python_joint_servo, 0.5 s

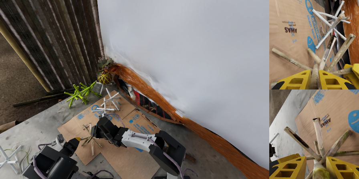R joints 58 106 66 4 -4 55, 265 228 123, 37 72 -59, 23 -69 -69, 24. L joints 66 94 37 -42 71 31, 223 330 85, 84 -43 -32, 11 -44 89, 9. Camera -57 23 887, 64 -4 -77, -3 -100 3
right.servo_j([1.005, 1.848, 1.145, 0.070, -0.069, 0.969])
right.gripper.move(0.024)
left.servo_j([1.154, 1.648, 0.638, -0.741, 1.246, 0.534])
left.gripper.move(0.009)

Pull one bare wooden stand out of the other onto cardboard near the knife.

right.servo_j([1.002, 1.847, 1.143, 0.073, -0.074, 0.968])
right.gripper.move(0.000)
left.servo_j([1.153, 1.649, 0.640, -0.749, 1.246, 0.534])
left.gripper.move(0.000)
